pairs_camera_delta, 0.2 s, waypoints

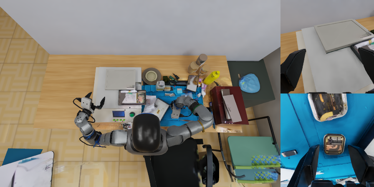R 246 100 1034, -1 31 95, -97 -23 6, 46. L -249 15 831, 34 -77 55, 94 32 -13, 82. Camera 1025, 1 -31 -95

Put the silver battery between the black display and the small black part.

R: position x=-1 y=-1 z=-4 rotation rx=-1.1 ry=+0.6 rz=+0.0 grip=+1 | L: position x=+0 y=+0 z=+0
